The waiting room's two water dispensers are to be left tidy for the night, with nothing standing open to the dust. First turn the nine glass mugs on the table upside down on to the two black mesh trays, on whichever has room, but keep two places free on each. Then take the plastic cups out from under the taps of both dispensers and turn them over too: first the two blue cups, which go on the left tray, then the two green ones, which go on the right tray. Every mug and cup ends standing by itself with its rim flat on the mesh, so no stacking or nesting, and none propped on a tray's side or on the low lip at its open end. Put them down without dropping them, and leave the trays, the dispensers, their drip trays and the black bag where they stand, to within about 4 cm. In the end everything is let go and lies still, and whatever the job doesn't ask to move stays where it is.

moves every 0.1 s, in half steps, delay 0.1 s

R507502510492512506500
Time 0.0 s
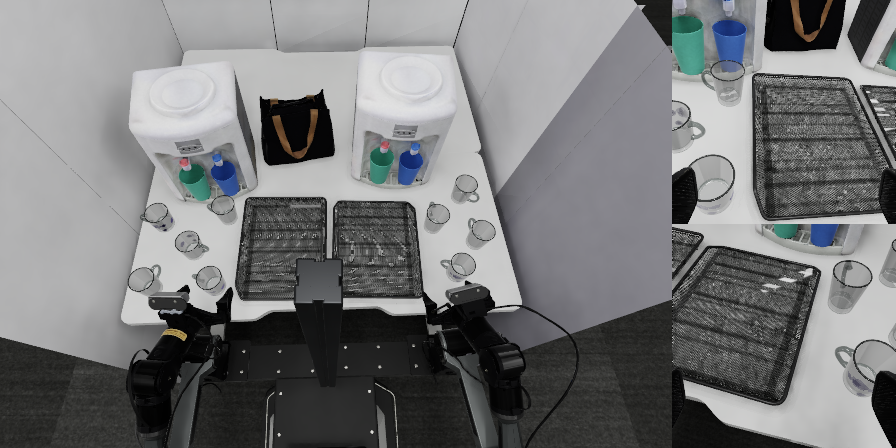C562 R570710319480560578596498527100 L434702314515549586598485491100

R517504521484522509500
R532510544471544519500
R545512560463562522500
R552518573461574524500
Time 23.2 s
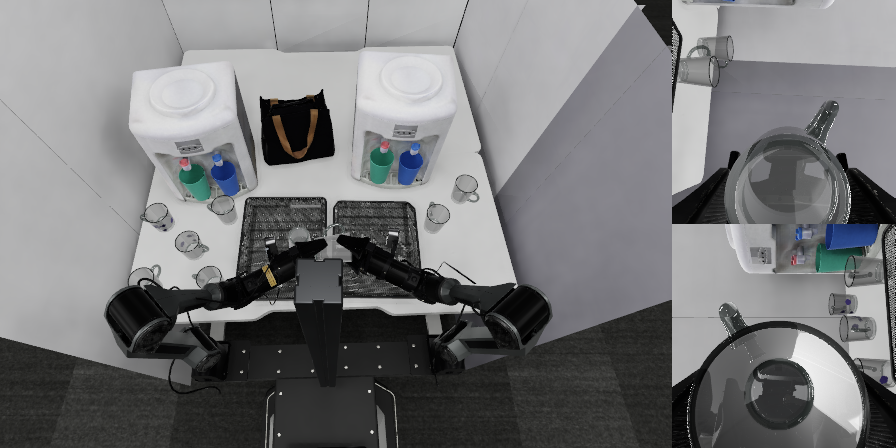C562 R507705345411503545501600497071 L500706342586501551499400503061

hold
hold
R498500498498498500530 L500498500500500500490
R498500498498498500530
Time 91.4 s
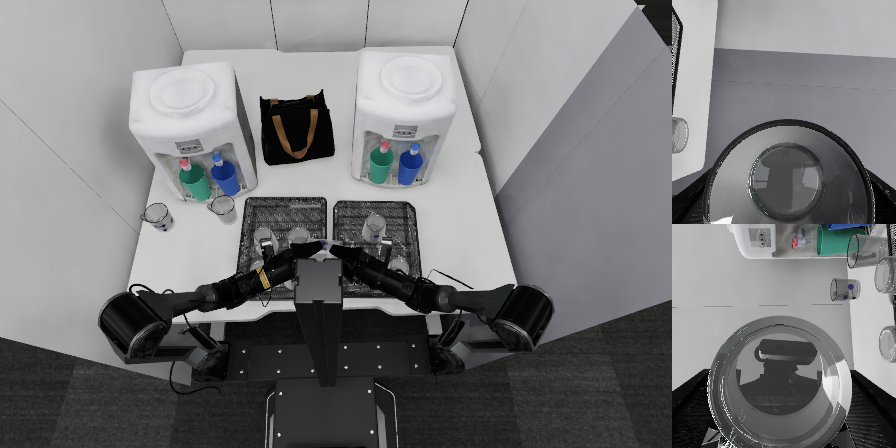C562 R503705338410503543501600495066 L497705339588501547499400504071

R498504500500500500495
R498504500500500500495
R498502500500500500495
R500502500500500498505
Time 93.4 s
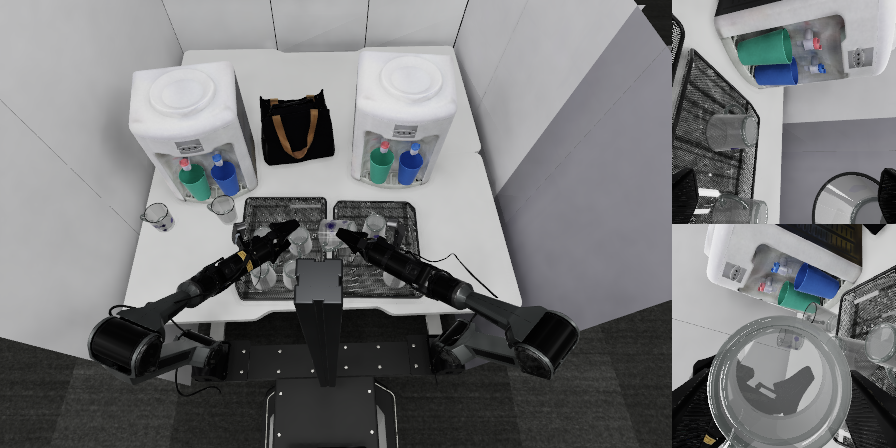C562 R510700352421524557542589520065 L476713359567528568535406504099

R526556577505510404490 L362556617478448577500
R525582567495504402490 L354554609470450577500
R525604551485498405490 L355548595462452572500
R526614541479494409490 L358544583458456568500
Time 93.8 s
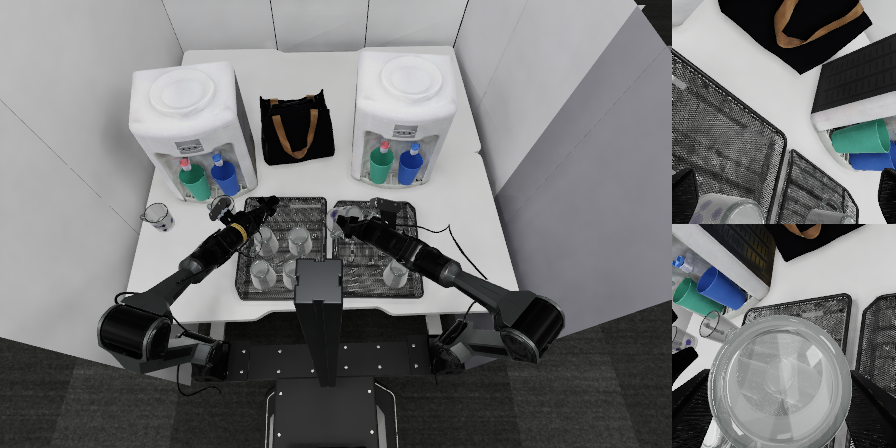C562 R514709364445557561581555521065 L454719378529555579566429525099

R529628527472490412490 L364546565449462563500
R533636520468488414490 L369548555441462557500
R532634510474490431490 L376562542433466551500
R528626503479494449490 L384576530428466544500
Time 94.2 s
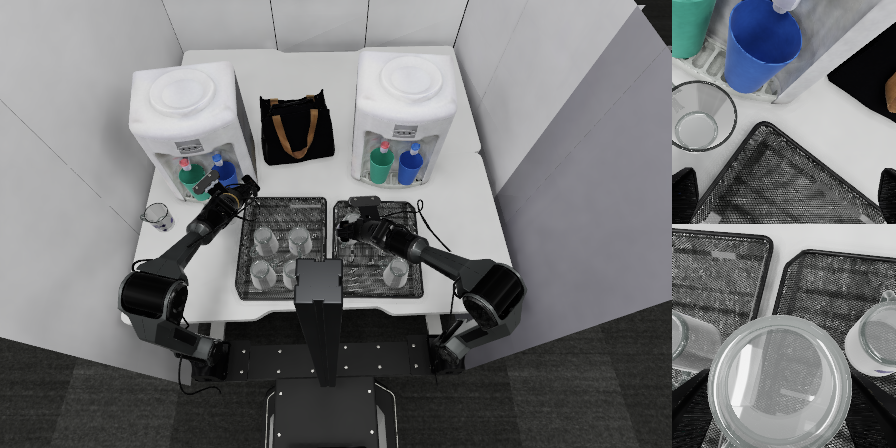C562 R517730369475584548596516522065 L433724392489576564576465554099

R520602501490496469490 L411592515440476531500
R514580503495498482490 L438602505455484520500
R510556501498500492490 L464590498474492509500
R510540499 L480572499486496503500
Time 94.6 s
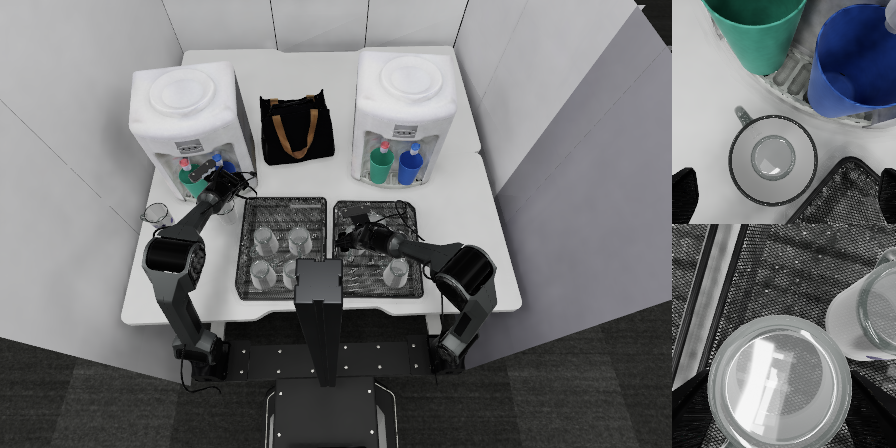C562 R519747369488591541597502525065 L419737396469587537572496570099

R510524499 L488542499494498502500
R512512501500504494490 L494522500
R512506501500504494490 L496516498
R512506501500504494490 L498514496
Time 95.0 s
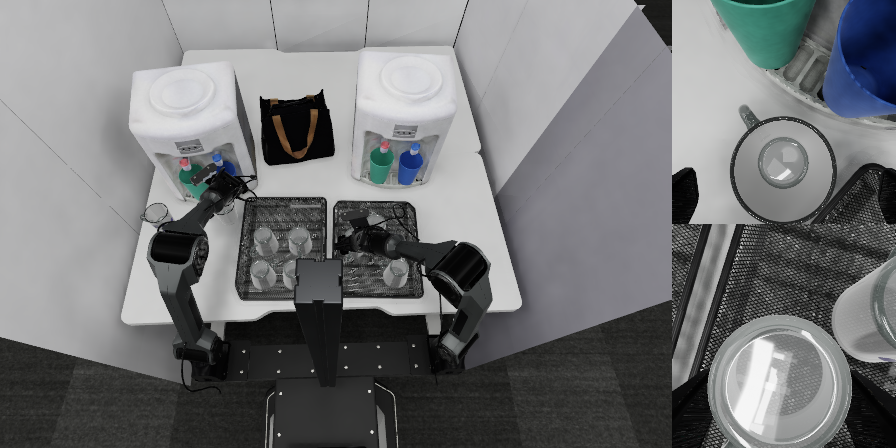C562 R519750369487591541597502525065 L418742396468588534571499570099

R512506499498502494490 L498516496
R512506499498502494490 L498516494
R512504499 L498514494
R510504499 L498510496
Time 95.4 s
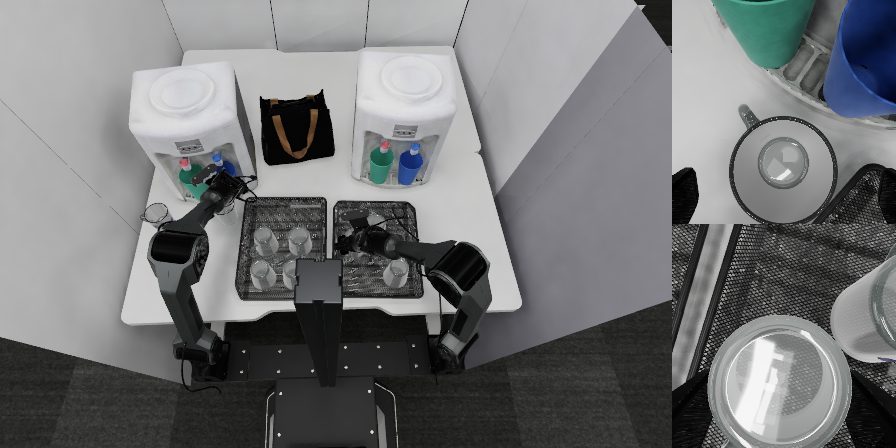C562 R519751369488590541597502525065 L418742396468588534571499570099

R508502498 L498506498
R504502500
R502500500
hold
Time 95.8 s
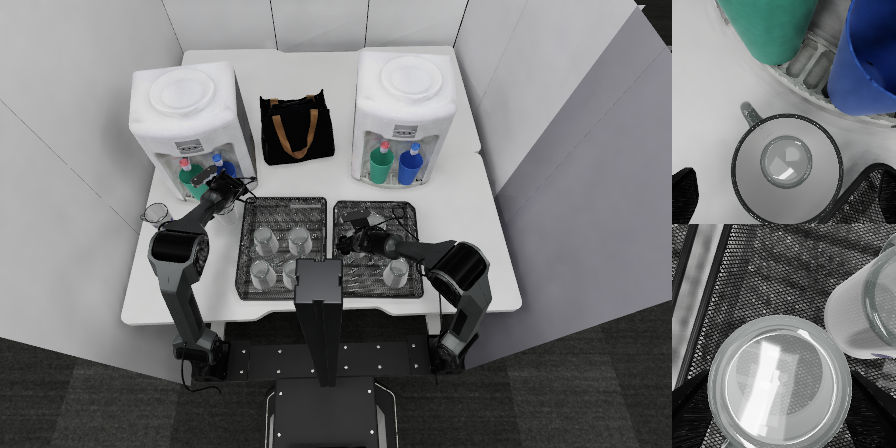C562 R520751368490591540597500524065 L417744396468589533571500570099

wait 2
R500510500 L496520504
R500520500 L494542508
R500526500 L491556512
R498526500 L491558512
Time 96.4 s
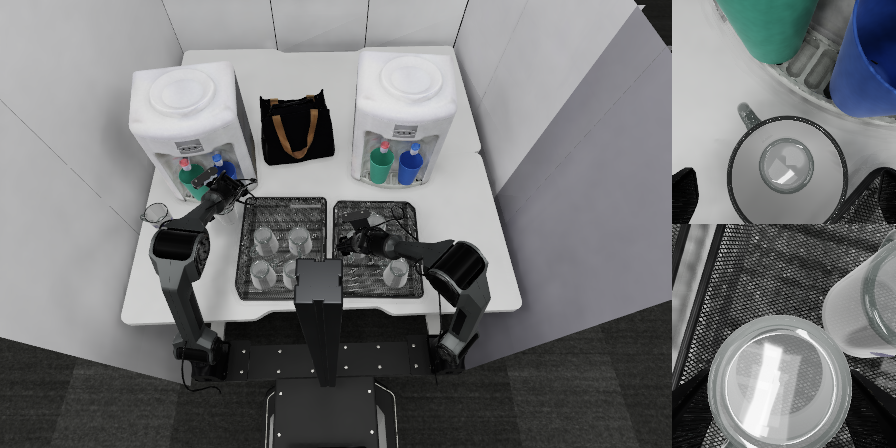C562 R521753368491591540597499524065 L417748396468589533571500570099

R496520502 L493544510
R496514502 L496532508
R496508500 L498516506
R496506500 L500506504
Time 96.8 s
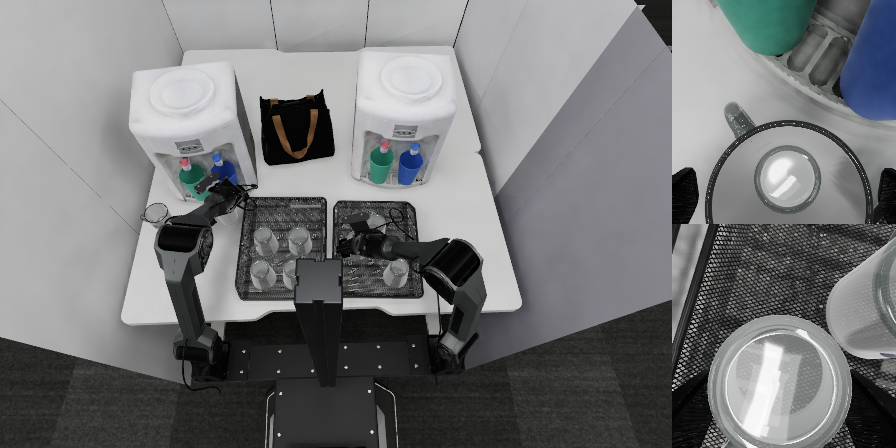C562 R521755369491591541597499524065 L416755398467589533571500570099

R498504498
R500504498
R500504498
R500504498
R498504498
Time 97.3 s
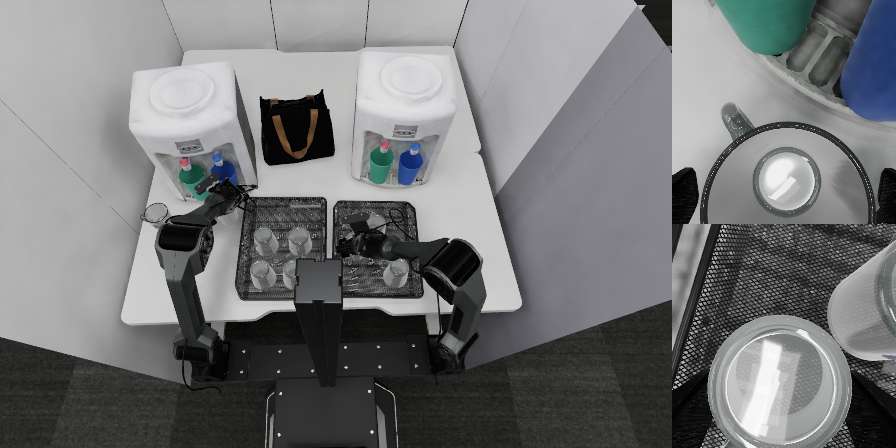C562 R520755369491591541597499524065 L416756398467589533571500570099

R500504498
R500504498
R500504498
R502504498
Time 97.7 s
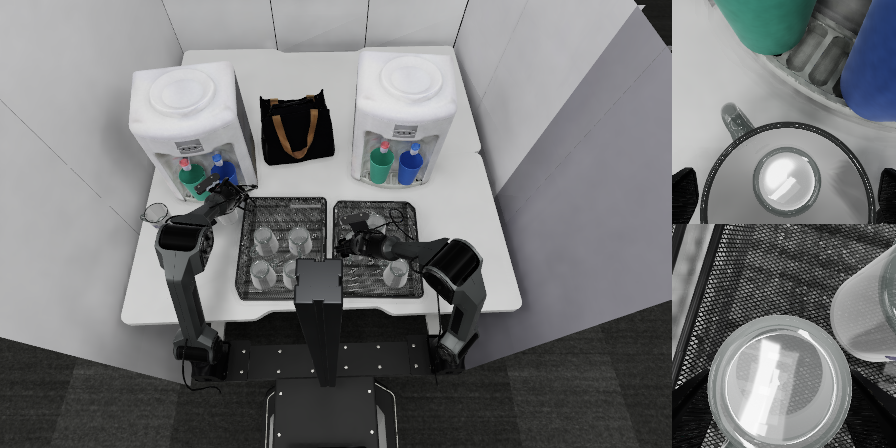C562 R520756369490591541597500524065 L416756398467589533571500570099

R502504498
R502504498
R502502498500500500528 L500500500500500500460
R502502498500500500528 L500500500500500500460
R502480496500502500519 L500500500500500500460
R500456496502502502500 L500500500500500500460
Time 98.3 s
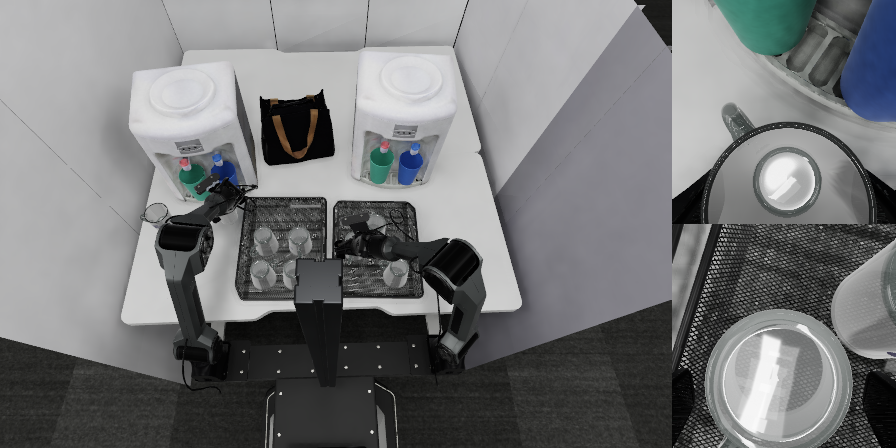C562 R520756368490591541597500525089 L416756398467589533571500570069

R498416496509506516500 L502482498500500500460
R494384500514508533500 L504466494500500500460
R490370499522510547500 L517428489504502498490
R488372501523510555500 L529392485510502497490
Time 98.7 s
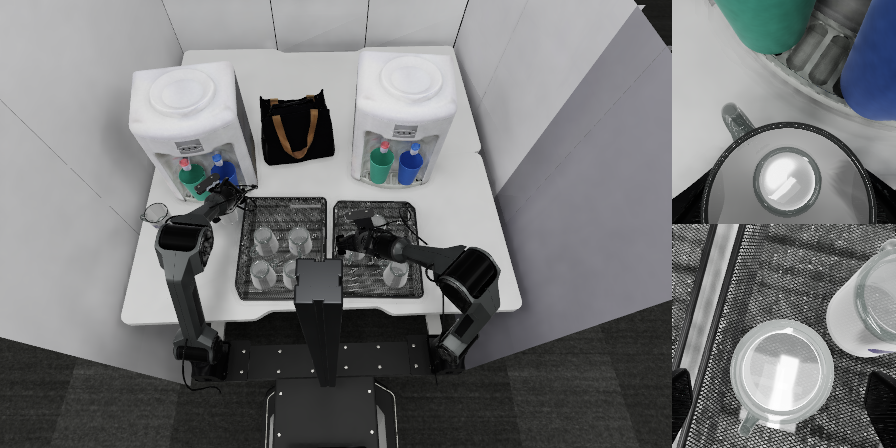C562 R520744367482587545597509521092 L416755397468589533571500570070

R492378500525510559500 L559358477527510487490
R494380498523510563500 L586346468539518478490
R495386490521510565500 L607354451550526468490
R495390486521508567500 L621364448558532461490
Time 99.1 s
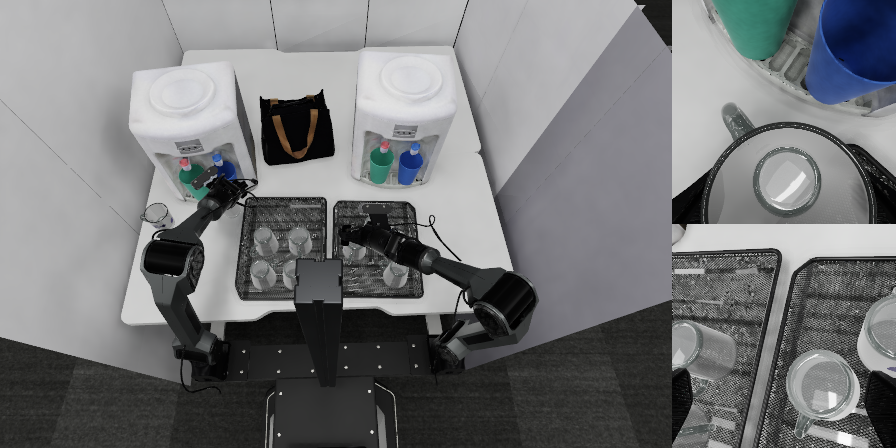C562 R518726367459572557591537520092 L424736393475586545574487566070

R493402478515506569500 L631382441563536451490
R493412472513502567500 L638394435563536445490
R492424464507498566500 L646410429557540439490
R492432458503494564500 L650418426553542435490
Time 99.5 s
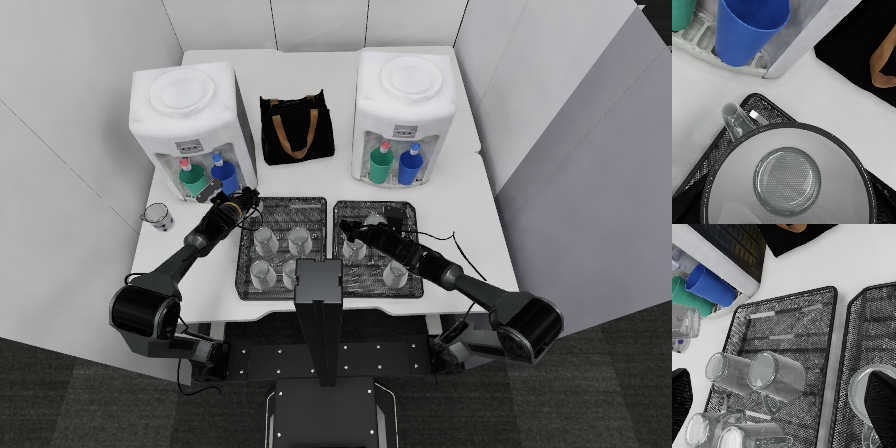C562 R518712363439549562573565520092 L443721382505571570576452543070

R491444449497490564500 L650426422548546432490
R489454445495488562500 L651428416542546426490
R489464441487486559500 L647432405530548421490
R491470439483484557500 L643432397524552421490
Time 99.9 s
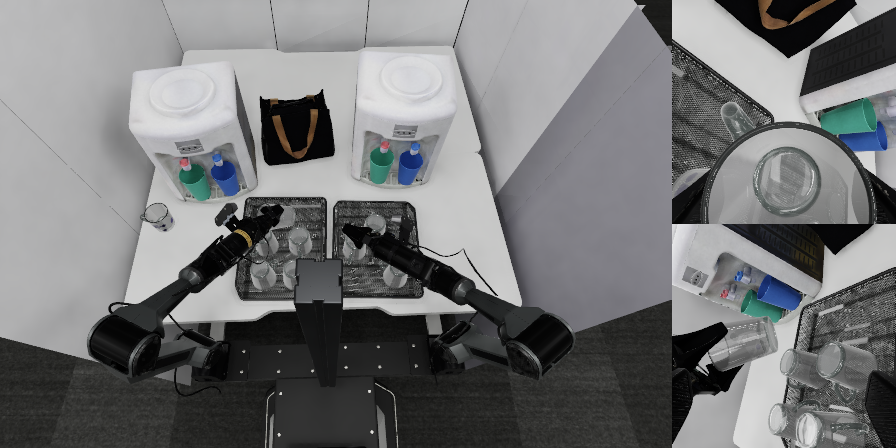C562 R516706354423528558546586520092 L466715368543548577560422515070

R493476440477484557500 L634434389516554421490
R495482436475482553500 L624434382510554418490
R497484446478484545500 L599438395504548428490
R498488456478486537500 L577446410499540436490
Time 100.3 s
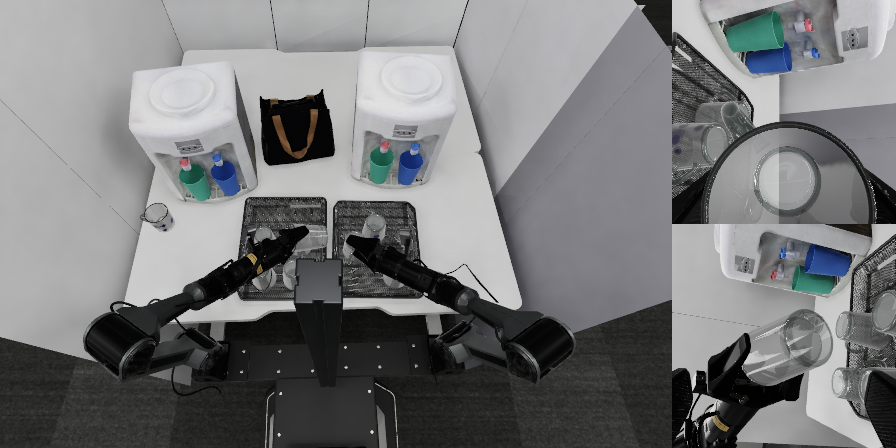C562 R515705344413511548517598508092 L487710351576521562527404500070

R500490470485488527500 L549452436496528452490
R501492480489492519500 L532458454498520462490
R501492490495496512500 L517464477499510474490
R500494496 L509468490503504482490
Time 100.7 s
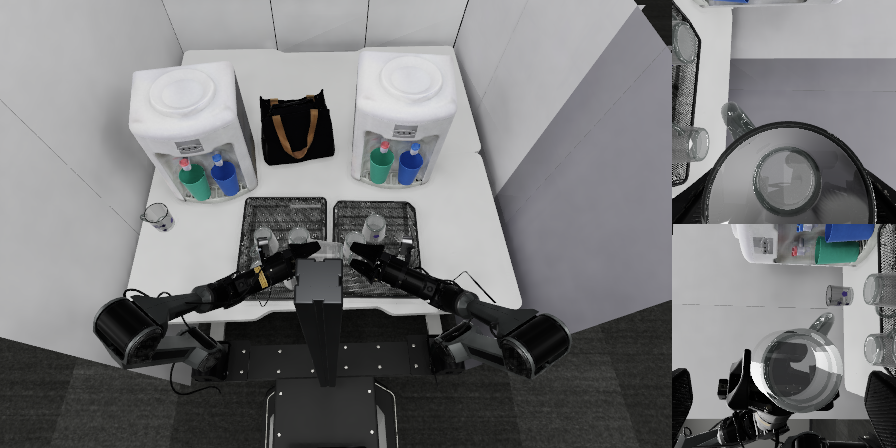C562 R515704338409503542503600499092 L495708340588506548506400502070

R500494502 L504470498505500486490
R502494502 L502472500505500488490
R502494504 L502472500505500488490
R502494504 L502474500505500488490
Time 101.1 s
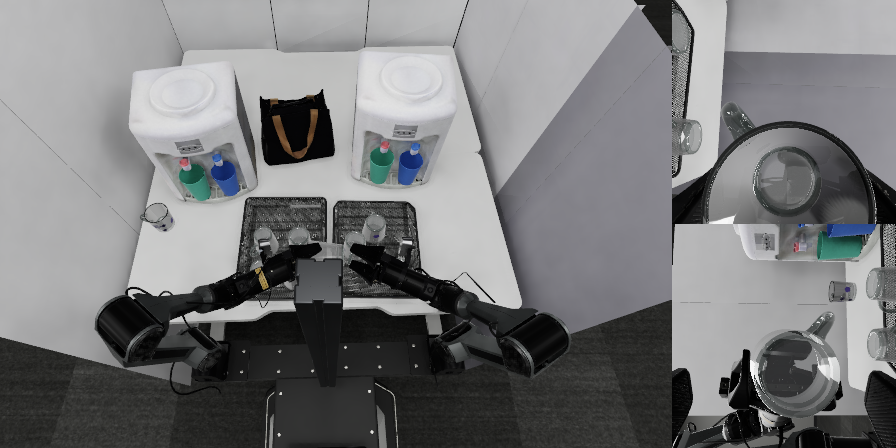C562 R515704338409502541501600498092 L496707339588504547503400503070

R500494502 L500478500505500490490
R500496502 L500484502504500494490
L500492500
hold
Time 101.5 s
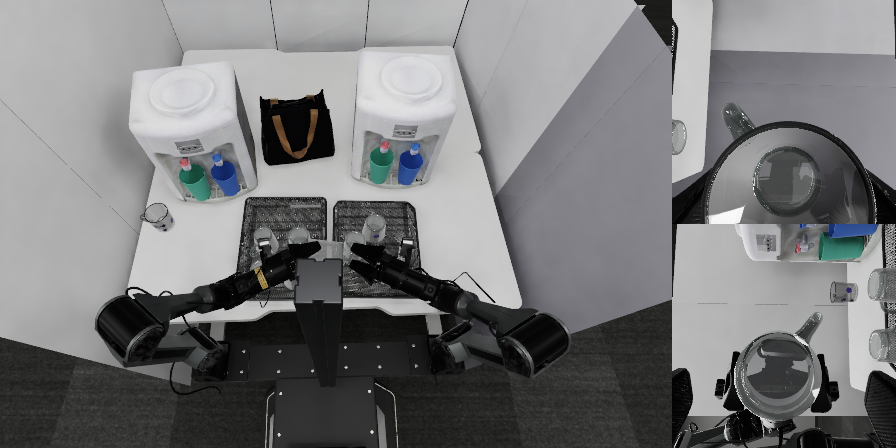C562 R515704338409502541501600498092 L496704339588500547499400501070

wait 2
R470498500500500500495
R442498499500500500495
R436498503500502498490
R444500507500504498490
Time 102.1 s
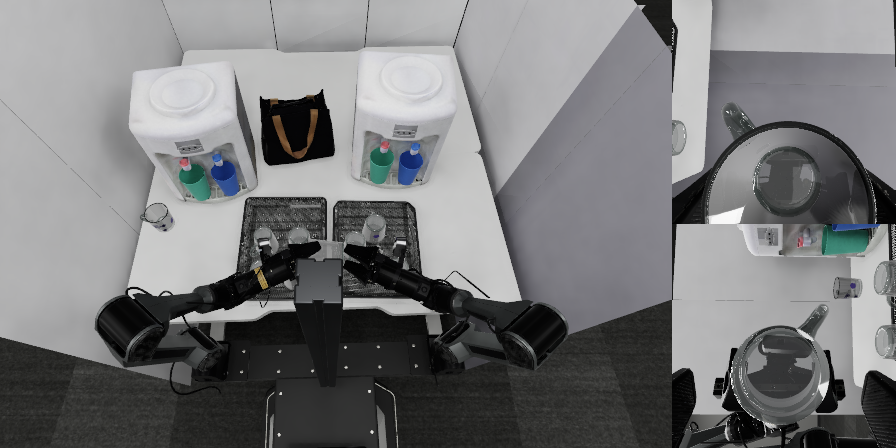C562 R510703337409501541500600498086 L496704339588500547499400501070

R462502506500504498490
R476502505500502498490
R488502503500500498490
R492502502500500498490
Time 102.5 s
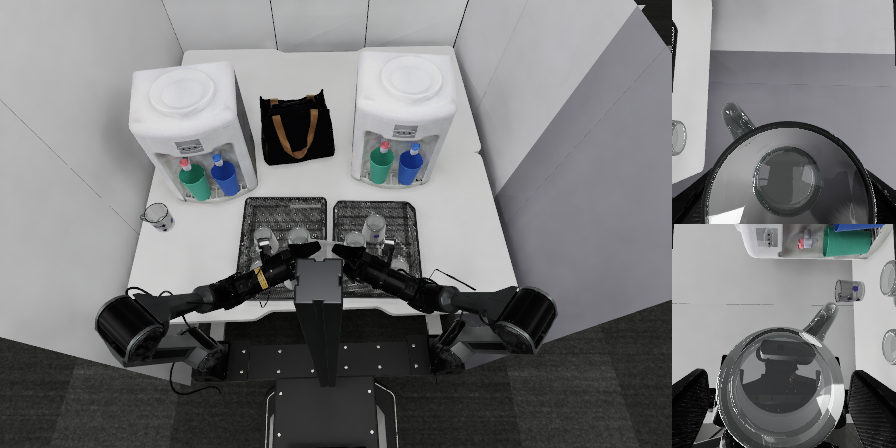C562 R504703338410501543500600498073 L496704339588500547499400501070

R494502500500500498490
R494502500500498498490
R496502500500498498490
R496500500500498498490
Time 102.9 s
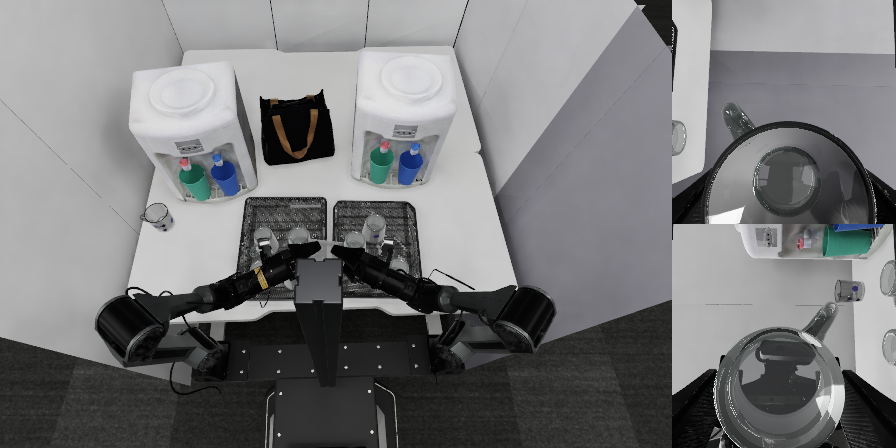C562 R504703338410501543500600498061 L496704339588500547499400501070

R496500500500498498495
R496502500500498498495
R498502498500498498495
R498502498500498498505
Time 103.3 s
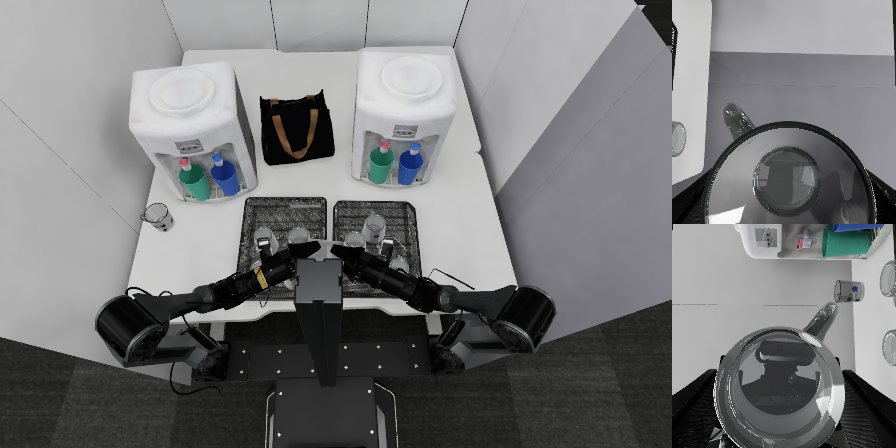C562 R504703339410501543500600498060 L496704339588499547499400501070

hold
hold
hold
hold
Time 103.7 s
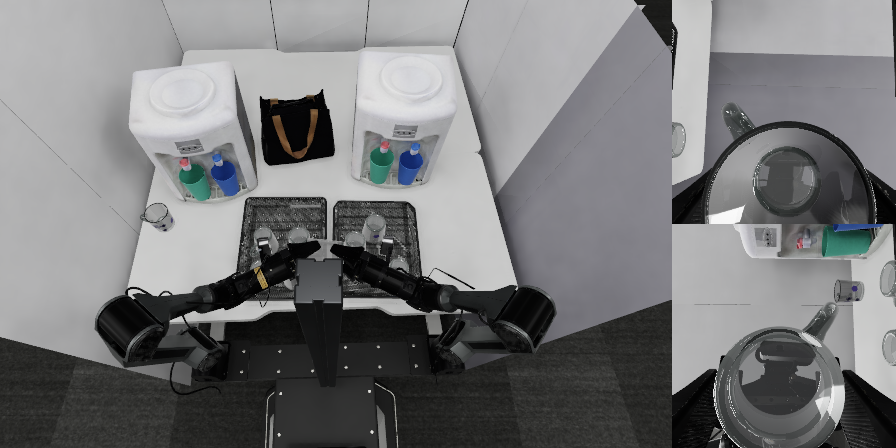C562 R504703339409501542501600498060 L496704339588499547499400501070

R500502498500500500490 L502500498500500500531
L502500498500500500531
L502500498500500500526
R500490498 L498506502498500502506
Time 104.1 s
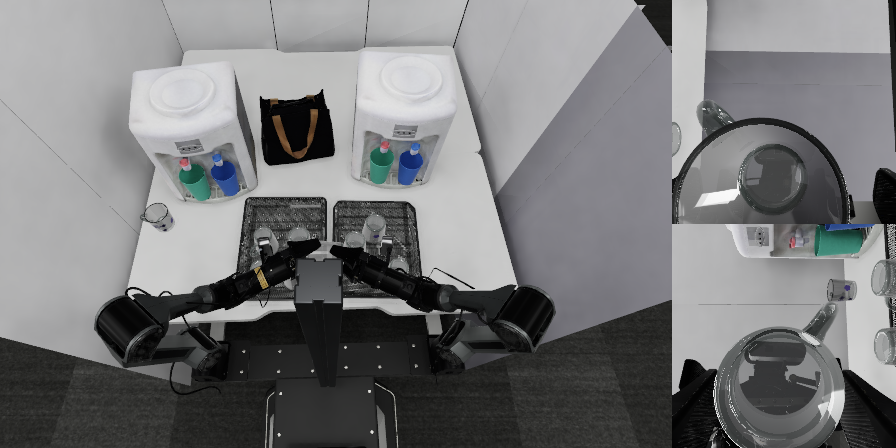C562 R503705339409504542503600497060 L496703339588498547498400499096

R500486498504500506490 L498508502
R500488500504500506490 L498508502
R502488500 L498508502
R520490505502502502490 L470508508498498504500
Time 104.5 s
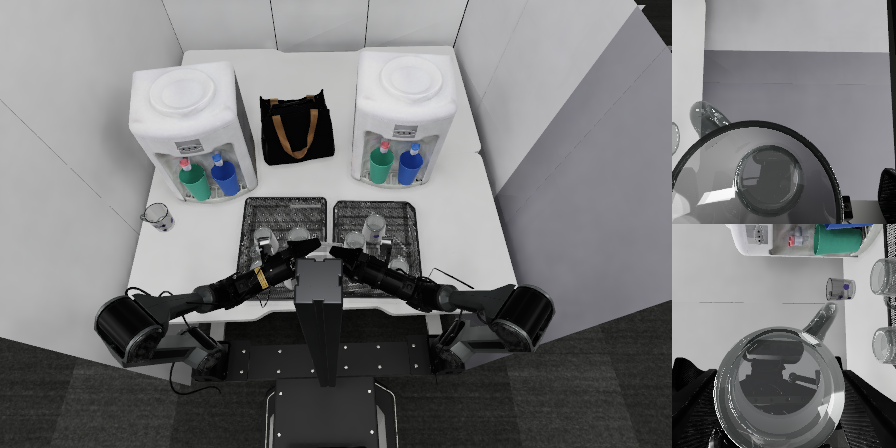C562 R503705338409504542503600497060 L497703339589498546498400499099

R539494512502504498490 L441510513500496504500
R544510540509512480490 L396524535505482520500
R543530568512518461490 L367540553506468534500
R532538588515522449490 L350548570508452548500
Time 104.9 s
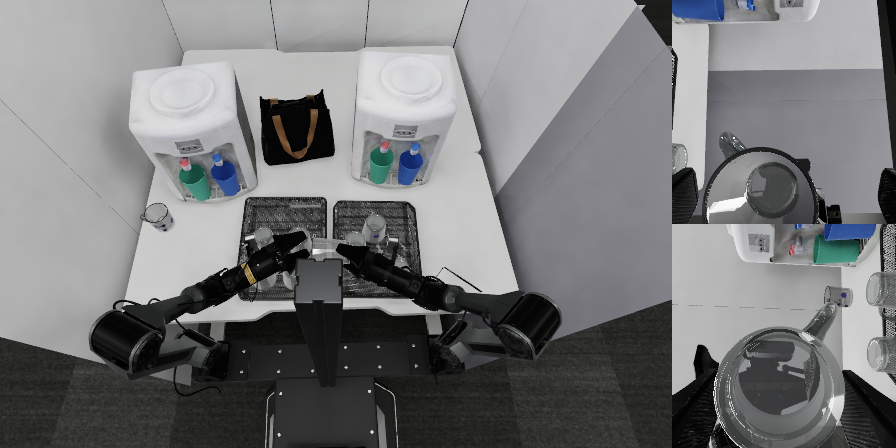C562 R508706341411507544508600500060 L485702344585499553501400495099

R527532600519524443490 L346554580505442556500
R525526603519522441490 L340552582501436560500
R525530605517522439490 L334542584499434562500
R529530606511520436490 L324536581495434562500
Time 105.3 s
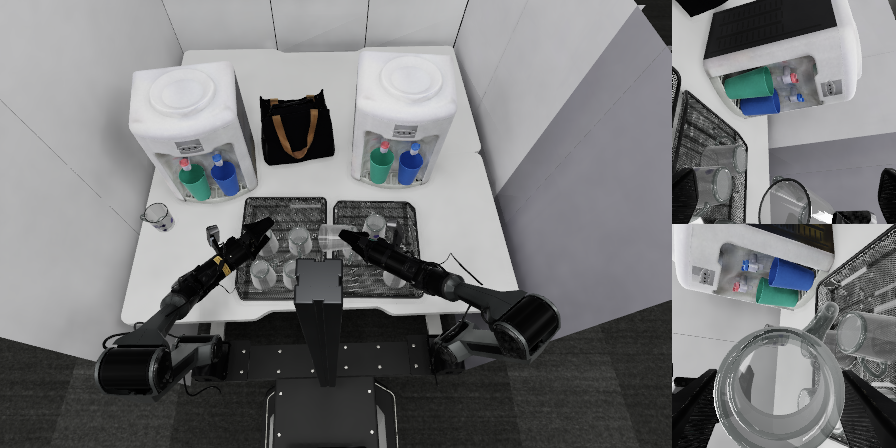C562 R512712355422529555539592507060 L460707357562516577530405495099

R531528604509520434490 L318534579489434560500
R533524606503518436490 L314536571481438557500
R533522604501516436490 L310540566475440557500
R533522608495512432490 L309552560465442552500
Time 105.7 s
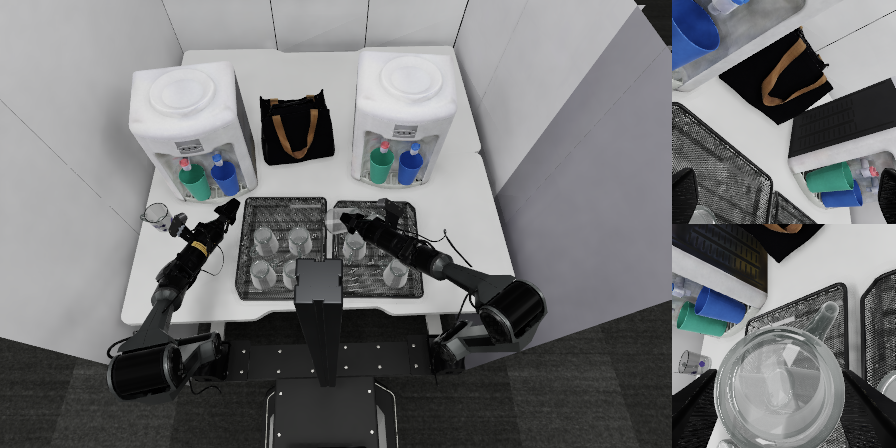C562 R515717369438548562566575507060 L436709369530530591554417509099

R534522612492510425490 L309560556457444552500
R533528608484504423490 L309572550450446547500
R531534602476502425490 L311580544446448543500
R525554589470498426490 L328590533444456537500
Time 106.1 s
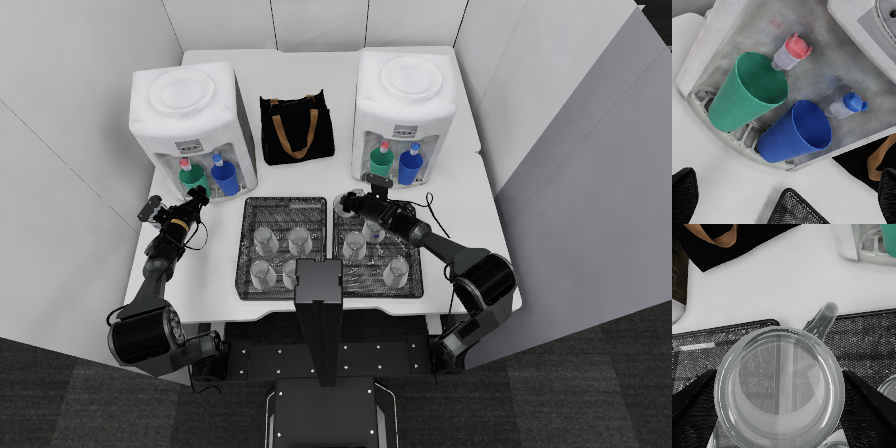C562 R518723389468572561592539502060 L403716381488551585568442545099

R524572577464494430490 L346594526444462535500
R523586551469496448490 L367602517442468531500
R523594529476498465490 L377610514441470527500
R521582511485502481490 L400604505447474523500
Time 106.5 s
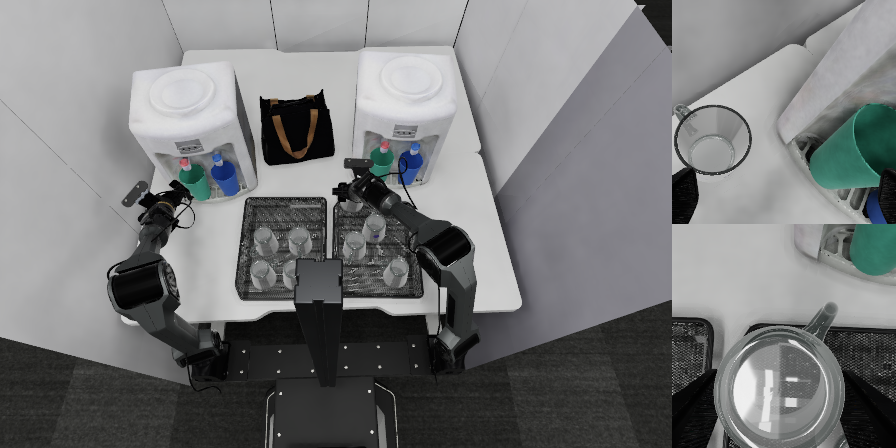C562 R518736401493588546600506504060 L380729389463567564566471569099

R518564507493502490490 L420596496453478518500
R516538509498502494490 L444574489463482512500
R516522509 L459556488469488510500
R518510505 L475536485480492507500
